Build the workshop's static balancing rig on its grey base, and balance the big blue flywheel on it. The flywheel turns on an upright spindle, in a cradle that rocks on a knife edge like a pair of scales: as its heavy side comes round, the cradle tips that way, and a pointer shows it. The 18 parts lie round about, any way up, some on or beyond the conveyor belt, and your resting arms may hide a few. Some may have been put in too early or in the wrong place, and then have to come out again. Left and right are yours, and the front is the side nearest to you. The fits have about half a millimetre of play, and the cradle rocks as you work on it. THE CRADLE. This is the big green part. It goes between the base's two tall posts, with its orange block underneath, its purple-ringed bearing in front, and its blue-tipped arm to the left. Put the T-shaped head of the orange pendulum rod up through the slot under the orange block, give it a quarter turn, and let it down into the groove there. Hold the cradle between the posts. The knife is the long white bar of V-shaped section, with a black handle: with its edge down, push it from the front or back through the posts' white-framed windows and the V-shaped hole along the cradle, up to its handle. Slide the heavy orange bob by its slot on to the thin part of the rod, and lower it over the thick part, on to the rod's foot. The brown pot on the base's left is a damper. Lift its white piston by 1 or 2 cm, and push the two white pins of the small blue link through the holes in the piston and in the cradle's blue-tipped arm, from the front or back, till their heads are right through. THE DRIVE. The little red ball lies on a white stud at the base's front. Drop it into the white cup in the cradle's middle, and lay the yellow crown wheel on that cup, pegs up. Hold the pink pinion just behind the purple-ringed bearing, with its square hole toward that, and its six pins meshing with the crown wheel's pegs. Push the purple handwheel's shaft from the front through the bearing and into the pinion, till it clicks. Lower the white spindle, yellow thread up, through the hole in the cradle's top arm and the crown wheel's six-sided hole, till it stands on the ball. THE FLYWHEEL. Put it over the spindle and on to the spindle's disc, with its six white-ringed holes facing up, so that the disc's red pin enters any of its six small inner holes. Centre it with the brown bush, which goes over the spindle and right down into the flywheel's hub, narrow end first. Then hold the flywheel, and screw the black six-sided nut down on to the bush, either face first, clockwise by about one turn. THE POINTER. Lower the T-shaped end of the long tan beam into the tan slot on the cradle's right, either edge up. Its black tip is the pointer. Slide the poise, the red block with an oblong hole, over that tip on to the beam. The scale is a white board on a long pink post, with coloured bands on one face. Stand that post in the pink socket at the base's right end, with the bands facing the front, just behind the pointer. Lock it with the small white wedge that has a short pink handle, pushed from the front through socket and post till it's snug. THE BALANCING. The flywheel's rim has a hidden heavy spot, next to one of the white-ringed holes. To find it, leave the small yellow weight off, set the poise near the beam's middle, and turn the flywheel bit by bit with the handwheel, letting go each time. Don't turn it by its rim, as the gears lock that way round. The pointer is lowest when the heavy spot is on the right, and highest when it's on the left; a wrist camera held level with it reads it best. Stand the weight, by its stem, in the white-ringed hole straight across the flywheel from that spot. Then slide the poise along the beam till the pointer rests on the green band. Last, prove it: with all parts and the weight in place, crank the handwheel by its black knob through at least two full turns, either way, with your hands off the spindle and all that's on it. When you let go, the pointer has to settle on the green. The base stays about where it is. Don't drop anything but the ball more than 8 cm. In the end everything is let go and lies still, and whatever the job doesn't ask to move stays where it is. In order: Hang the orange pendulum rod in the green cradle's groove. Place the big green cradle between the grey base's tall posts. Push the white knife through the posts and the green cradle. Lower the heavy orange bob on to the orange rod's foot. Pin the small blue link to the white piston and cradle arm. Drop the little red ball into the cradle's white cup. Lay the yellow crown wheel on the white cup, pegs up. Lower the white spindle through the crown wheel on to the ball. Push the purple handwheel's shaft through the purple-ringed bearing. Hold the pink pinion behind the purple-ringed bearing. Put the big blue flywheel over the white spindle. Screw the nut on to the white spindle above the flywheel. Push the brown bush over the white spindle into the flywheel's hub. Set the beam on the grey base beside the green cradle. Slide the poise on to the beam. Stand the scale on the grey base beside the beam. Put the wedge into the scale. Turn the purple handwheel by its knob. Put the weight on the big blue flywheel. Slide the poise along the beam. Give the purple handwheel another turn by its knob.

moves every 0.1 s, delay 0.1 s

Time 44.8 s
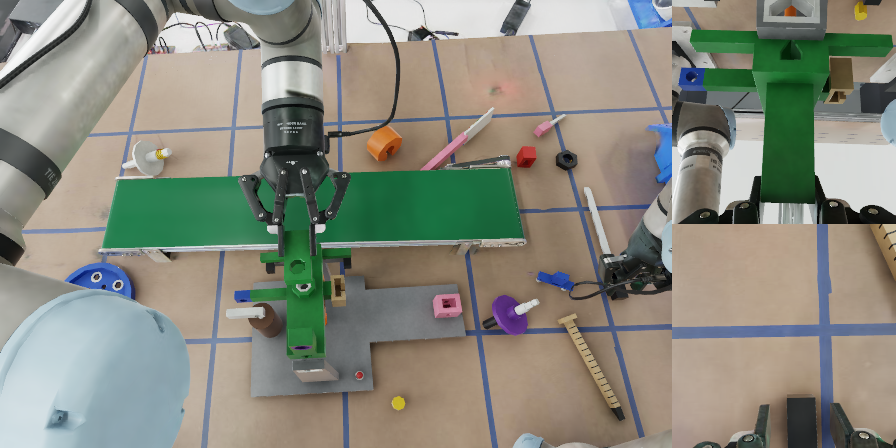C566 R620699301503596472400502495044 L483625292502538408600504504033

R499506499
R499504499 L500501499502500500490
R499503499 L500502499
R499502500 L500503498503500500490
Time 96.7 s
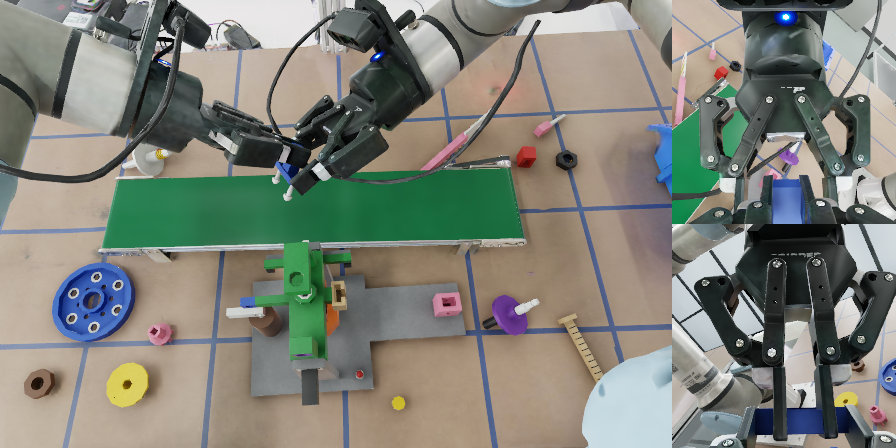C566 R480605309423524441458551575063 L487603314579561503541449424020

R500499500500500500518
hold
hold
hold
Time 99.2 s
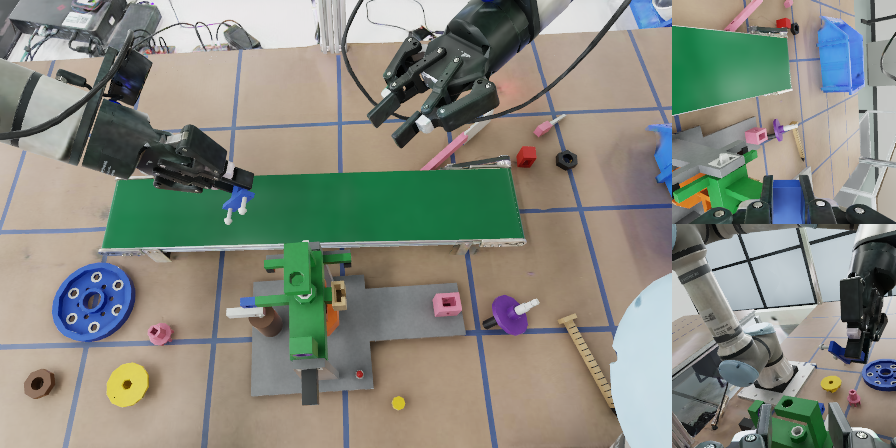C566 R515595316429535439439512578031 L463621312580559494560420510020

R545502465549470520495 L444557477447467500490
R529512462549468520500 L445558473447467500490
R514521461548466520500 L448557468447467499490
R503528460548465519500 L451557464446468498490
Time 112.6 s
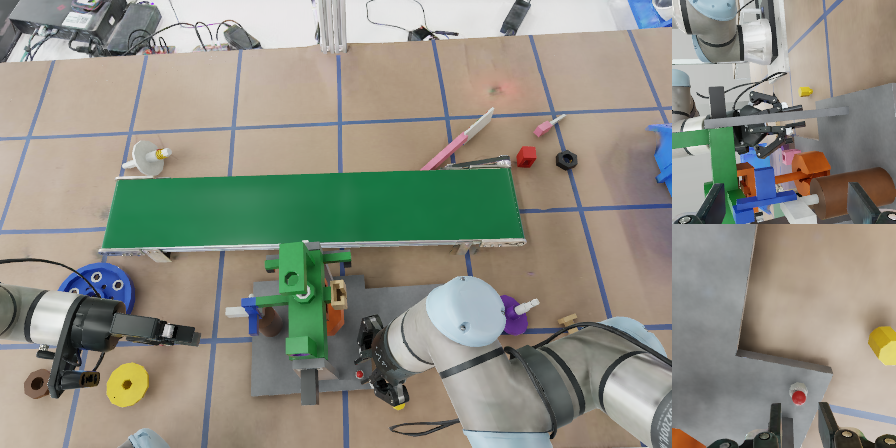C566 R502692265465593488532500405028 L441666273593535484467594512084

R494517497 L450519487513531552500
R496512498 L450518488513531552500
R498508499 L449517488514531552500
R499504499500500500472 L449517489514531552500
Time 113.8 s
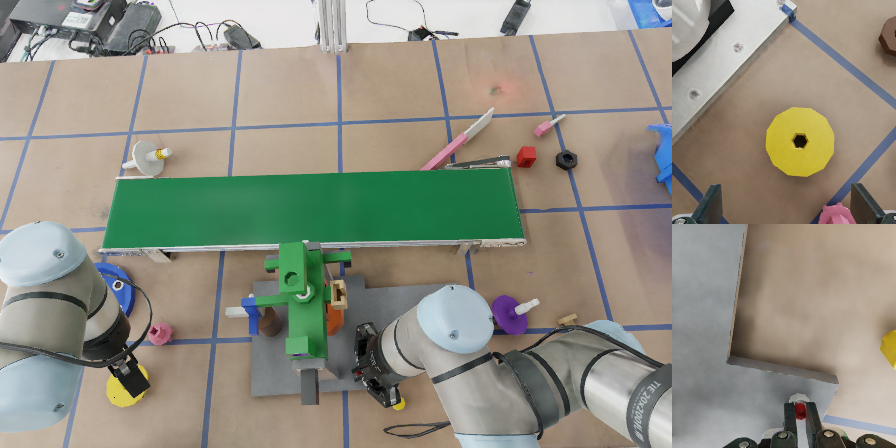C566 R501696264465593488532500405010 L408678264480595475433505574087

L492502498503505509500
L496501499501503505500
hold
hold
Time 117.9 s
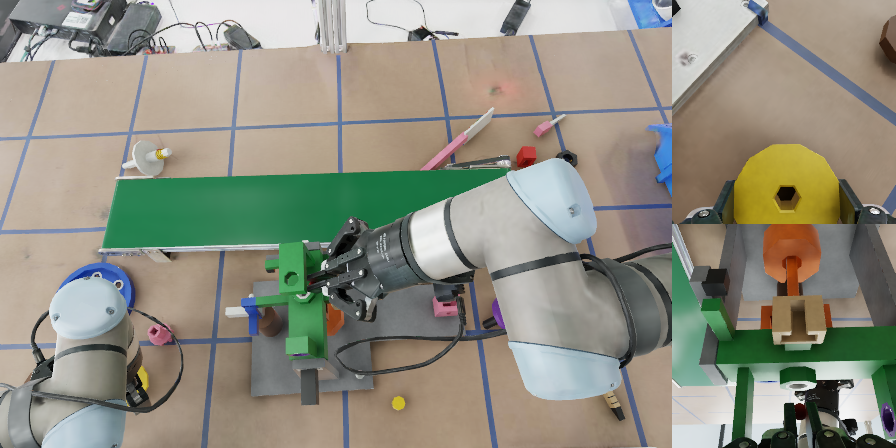C566 R485639287426567495506500400010 L401697259473594478436500577070

R488512499
R488511499
R491508499
R494505500
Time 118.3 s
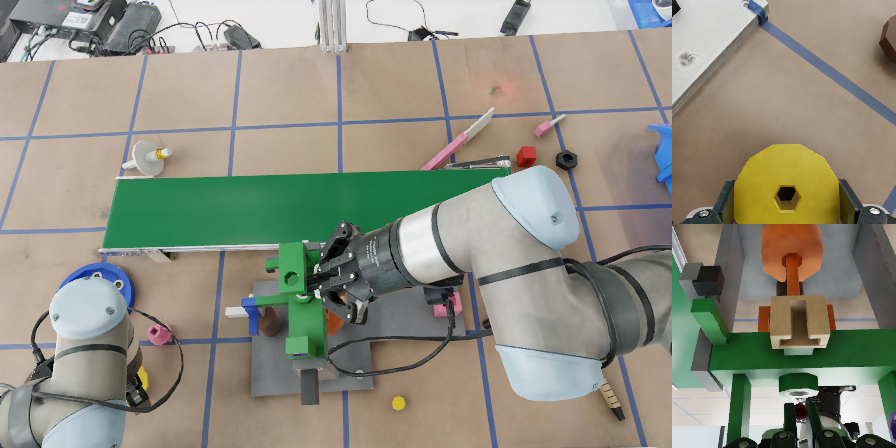C566 R482642287426567495506500400010 L401697259473594478436500577070

R496503500500499500514
R498502500500499500514
R499501500500500500514
R499500500500500500514
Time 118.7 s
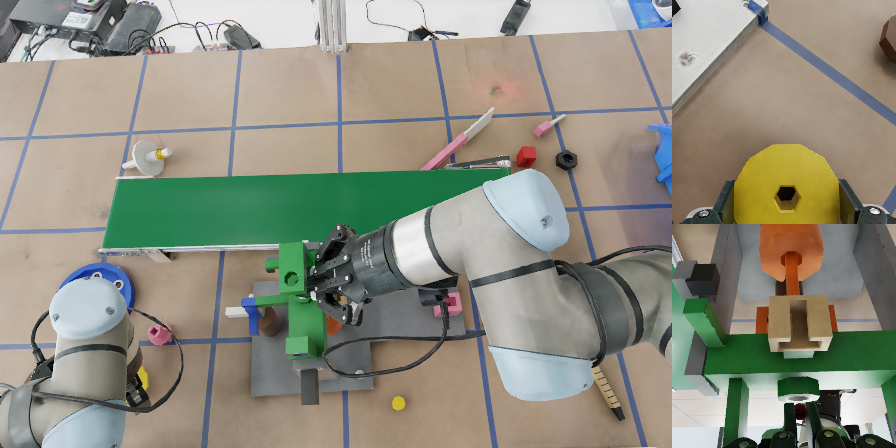C566 R482642287426567495507500400019 L401697259473594478436500577070

R500499501500500500509
hold
hold
hold
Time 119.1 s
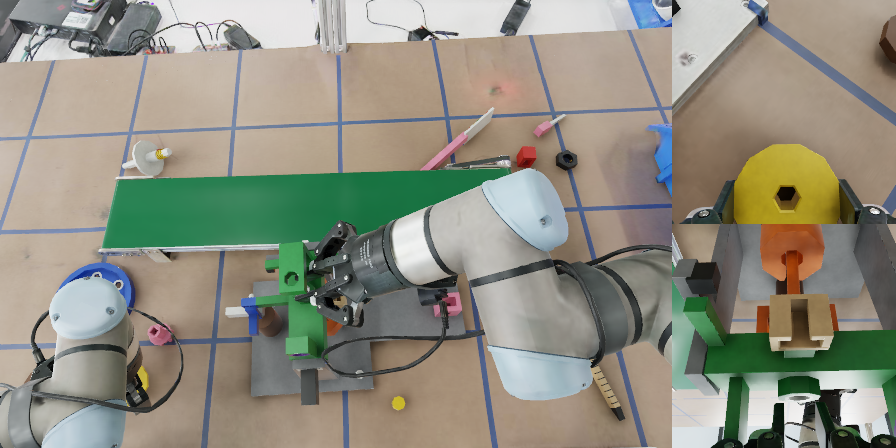C566 R481642287426567495507500400024 L401697259473594478436500577070

hold
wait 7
R504496500 L500493500
R508492500 L500486500
R520481501 L503473501501501499490
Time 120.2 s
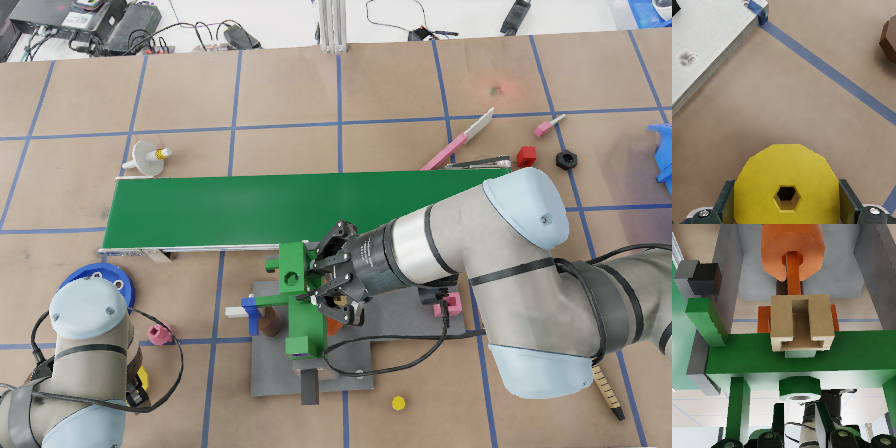C566 R482642287426567495507500400024 L401697259473594477436500577070

R529470502 L504460504
R531459504502500503512 L515452509504507496490
R530451505503500506512 L525446513506512494490
R520439508506501511512 L541437521510519491490
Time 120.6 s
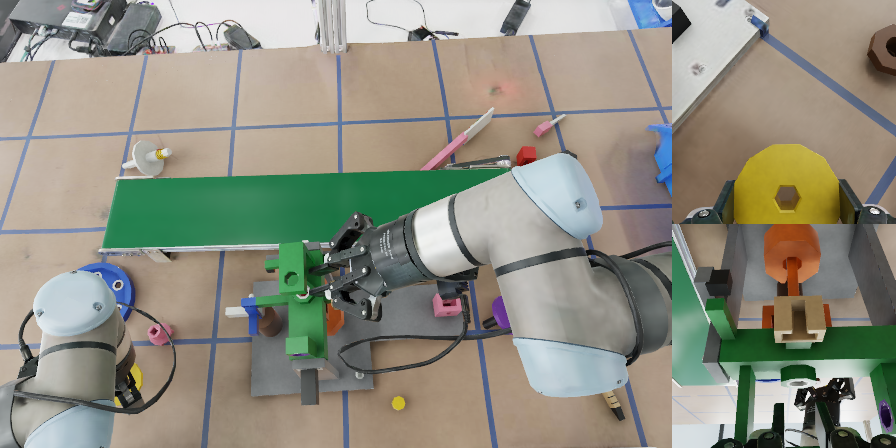C566 R489633288425566496507501400028 L404686261475595481439500579070

R511430510509501515512 L553430526513525489490
R503420513511502519500 L562423531515530487490
R498413515513502521500 L568419533517532486490
R496417515513502521500 L572416534518534485490
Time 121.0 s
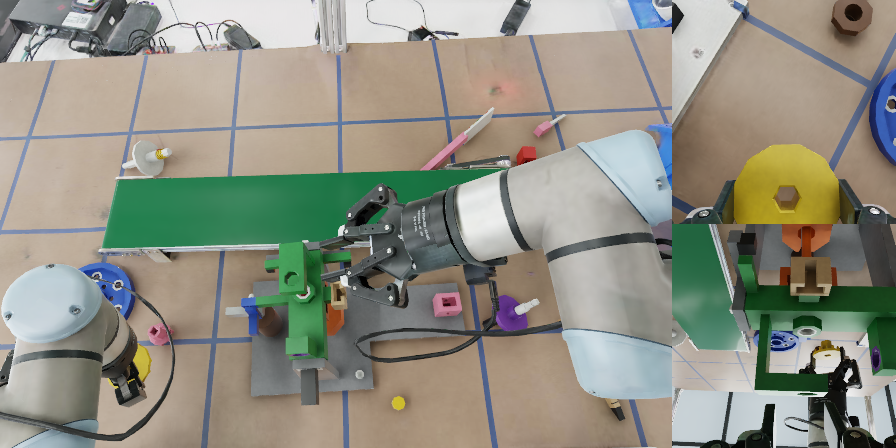C566 R491615291416554502504510401036 L417669268482598497458495591070

R496423514512501519500 L573415534518535485490
R496439510510501515500 L574414534518535485490
R497453508508500512500 L575413534518535485490
R498470505505500508500 L575413534518535484490
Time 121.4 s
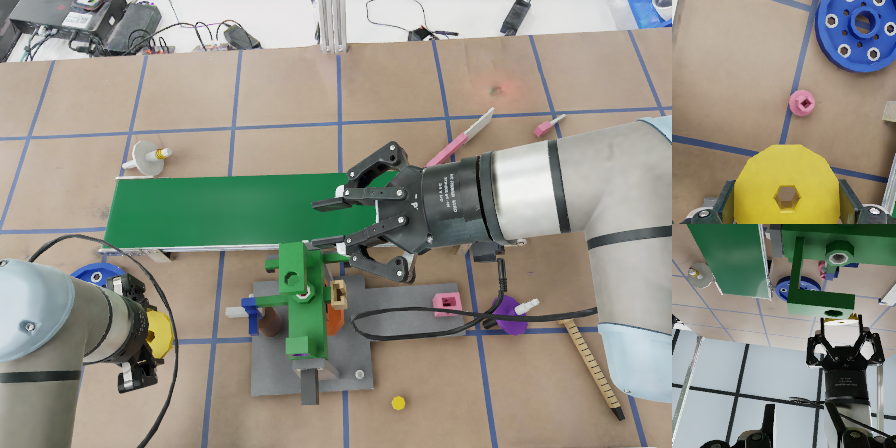C566 R490601294410543506502518402036 L432651276494599514481486597070

R499482503503500505500 L575413534518535484490
R499490502 L575412534518535484490
R500495501 L575412534518535485490
R500497500 L574413534518535485490
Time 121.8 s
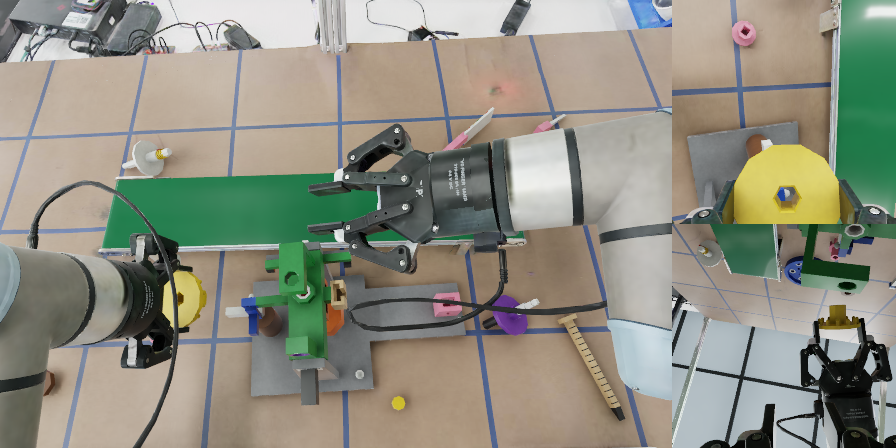C566 R490596295408539507501520402036 L452628286516595528510470595070

L573415533518534485490
L566423530516531487490
L559431526515528488490
L546446520511521491490
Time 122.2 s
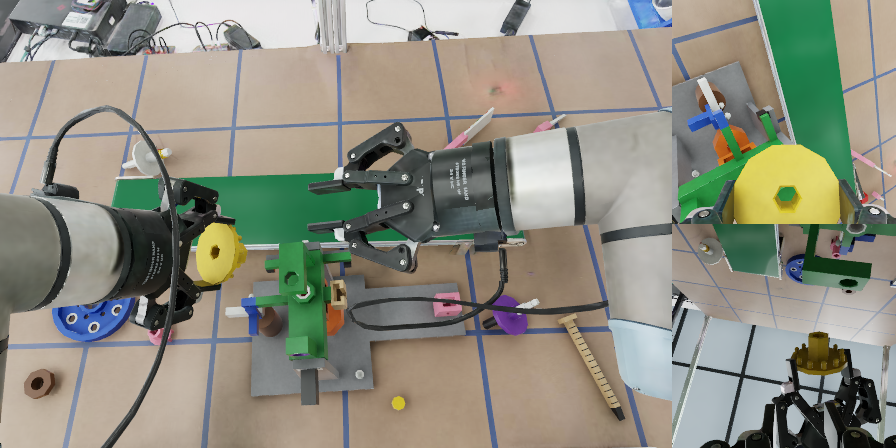C566 R490596295408538507501521402036 L468610293534588534529456585070

L534459515509516493490
L522473509505510495490
L513483505503506497490
L508490502502503498490
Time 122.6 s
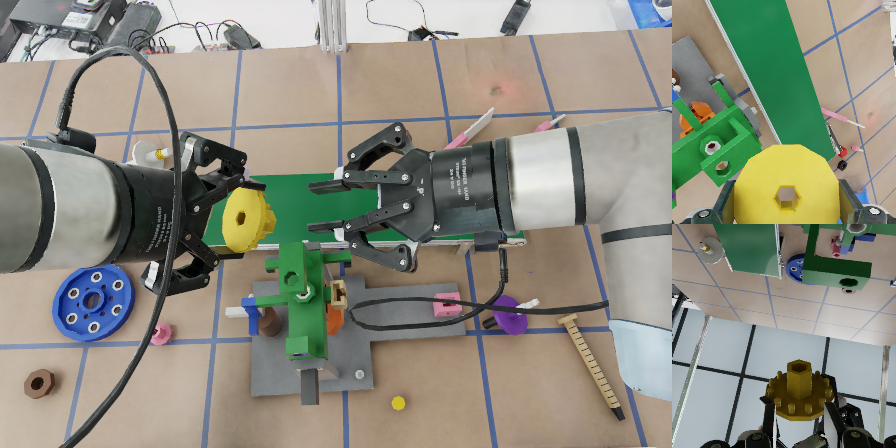C566 R490596295408538507501521402036 L474603296541584535535450579070

L504494501
L503497500
L502497500
L502498499
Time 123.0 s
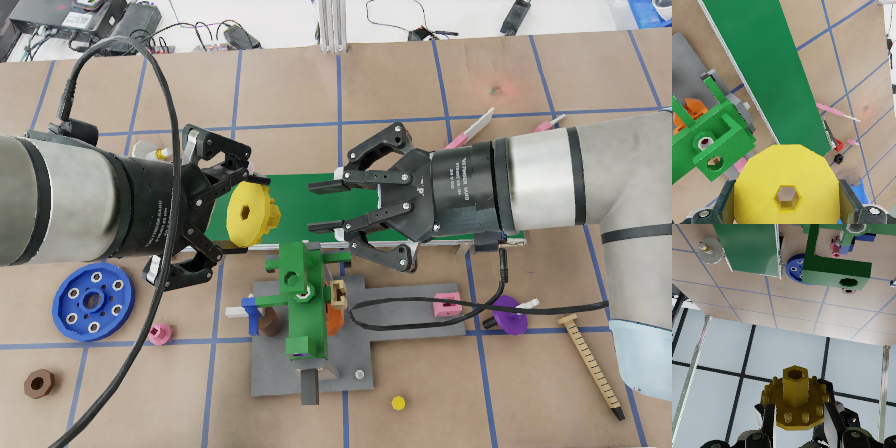C566 R490596295408538507501521402036 L475602297542583535536449578070

hold
hold
hold
hold
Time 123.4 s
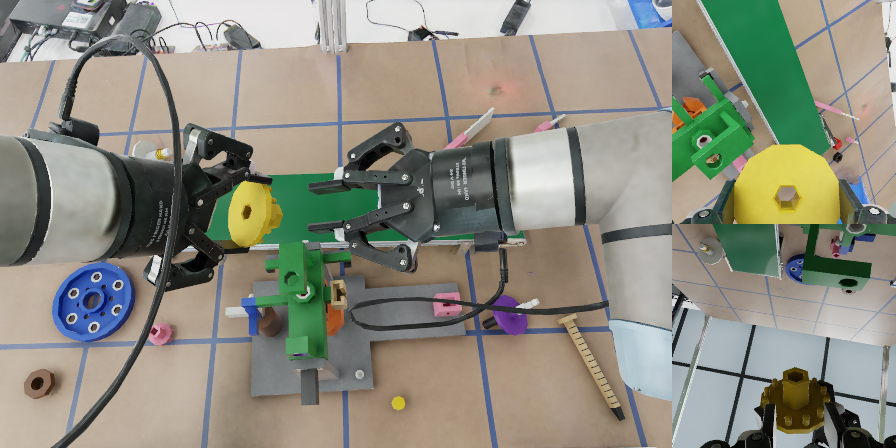C566 R490596295408538507501521402036 L475601296543583535536448578070

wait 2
R494502501
R488505501
R480508502
R474511502
R472512502499499499500
R472512501
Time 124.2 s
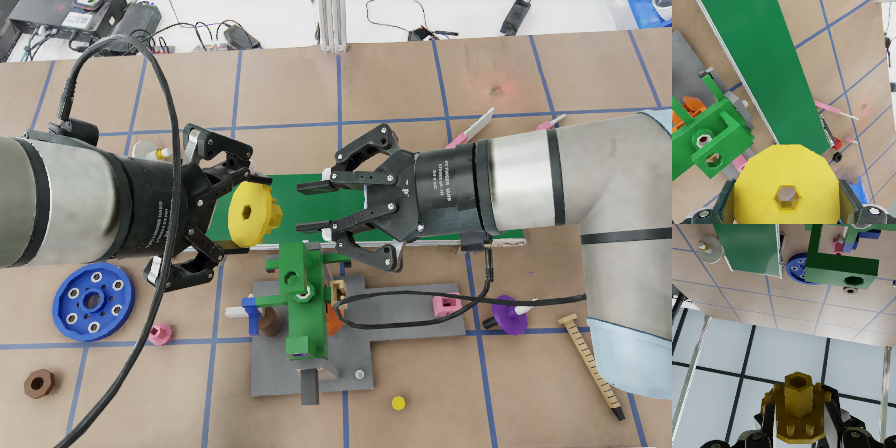C566 R484598295408539507501521402036 L475601296543583535536448578070

R473512501
R474512501
R476510501
R479509501
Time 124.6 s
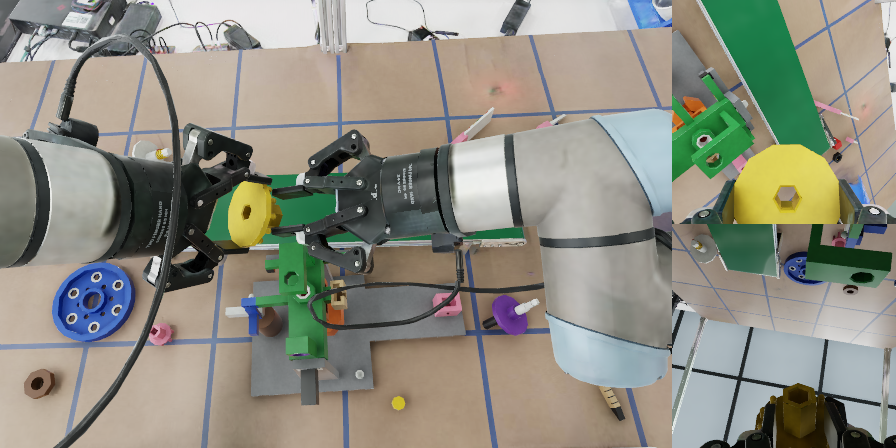C566 R478601296408539506502520402036 L475601296542583535536449578070

R484507501
R490504501
R494502500500500500464
R497501500500500500464
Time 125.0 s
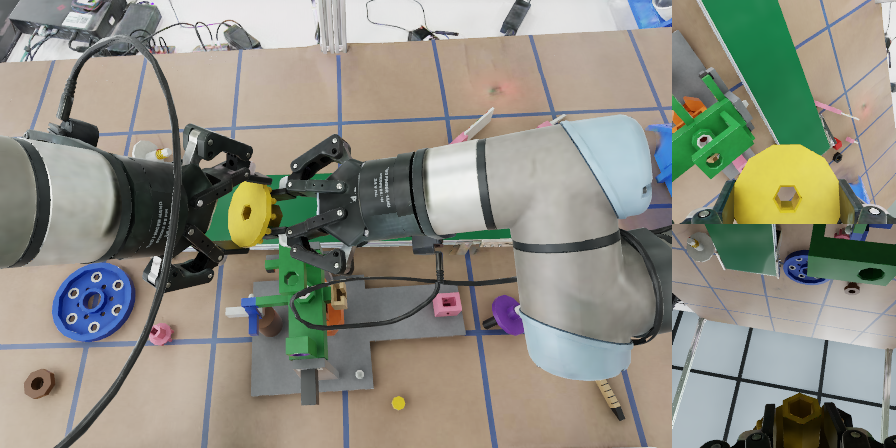C566 R475602296408539506502520402036 L475601296542583535536449578070

R498500500500500500464
hold
R499500500500500500475
R500500500500500500475
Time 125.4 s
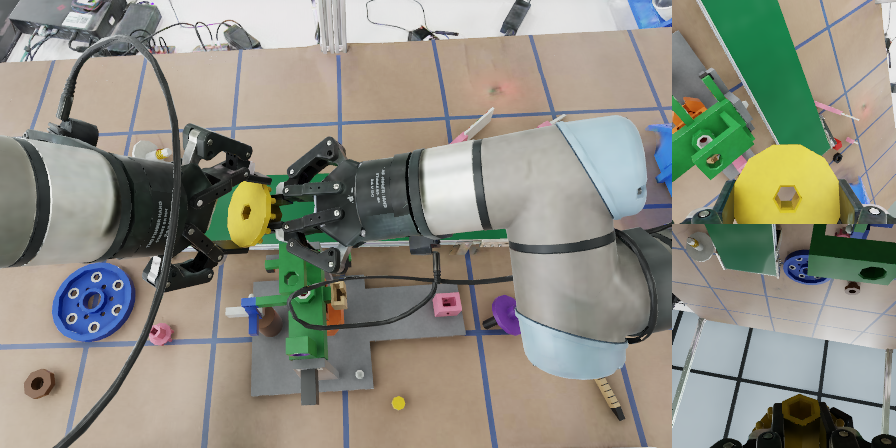C566 R475602296408540507502520402025 L475601296542583536536449578070

R500500500500500500475
hold
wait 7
L500500500500501500518
L500500500500501500518
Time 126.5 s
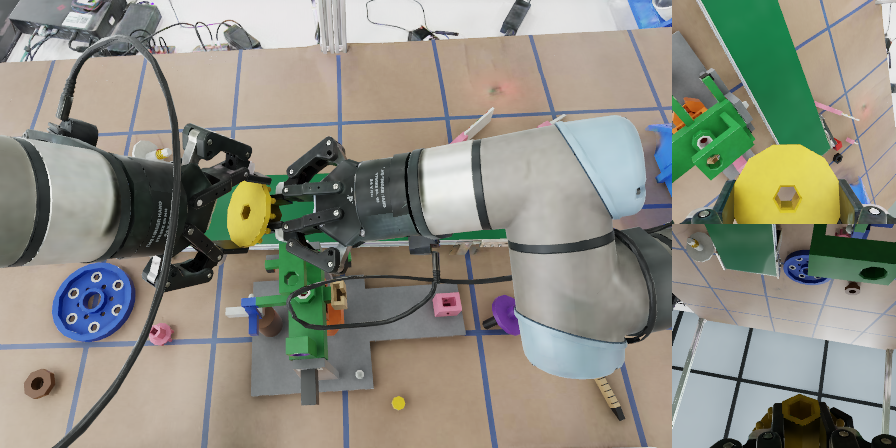C566 R475602296408540507502520402025 L475602296542583535536449578070

L500500500500501500518
L501499500500500500518
L500499500500500500515
hold
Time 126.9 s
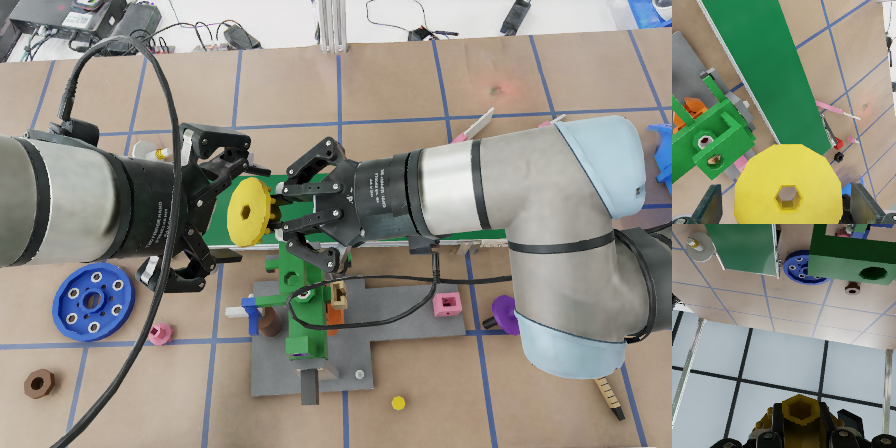C566 R475602296408540506502520402025 L475602296542583535536449578087

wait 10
R501501500497502501490 L496496498
R502501500494503501490 L492492496
R505503501484507501490 L482481492
R508505501475510501490 L473471489
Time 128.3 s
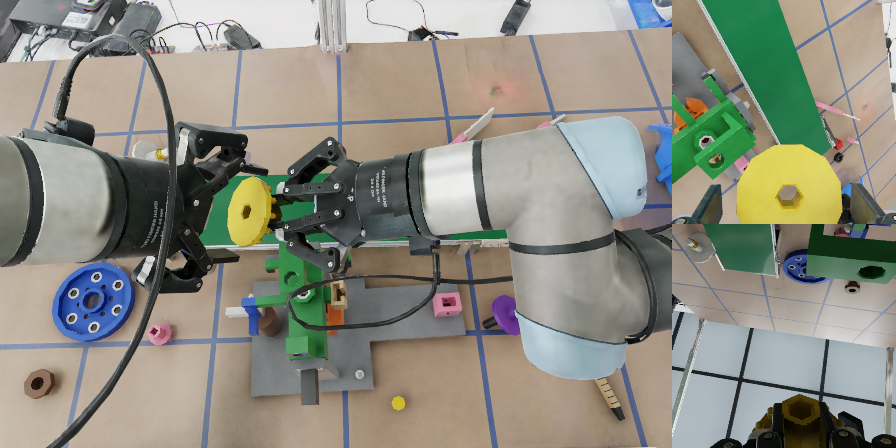C566 R475602296408539507500517401025 L474600296542584535536449578087

R512507501464515501490 L468471490499500500460
R515509501456519501490 L466474493499499501460
R516510500451521502490 L468486501498498502460
R517511500448523502490 L471498508498497503490
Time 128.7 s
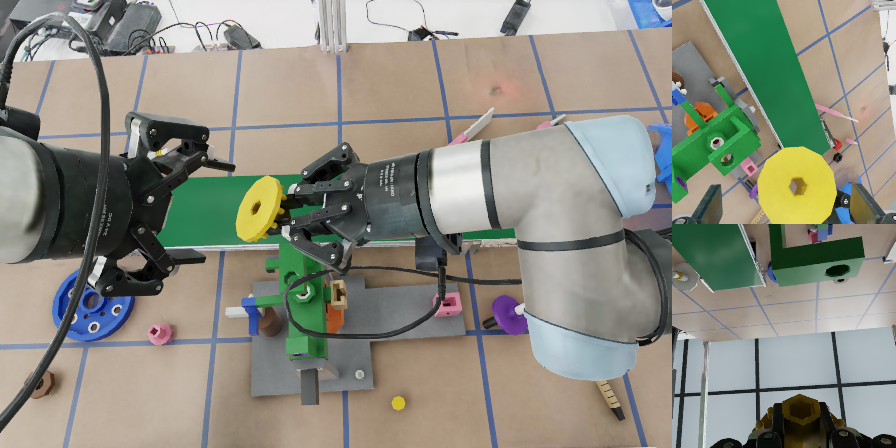C566 R478604296409541506485481403025 L465594294541584535536450579067

R518511499446524502490 L470514521496495505472
R518512499445524502490 L468528532495493507487
R518512498445524502490 L462543545493491509500
R517513498444525502490 L457553556492490511500
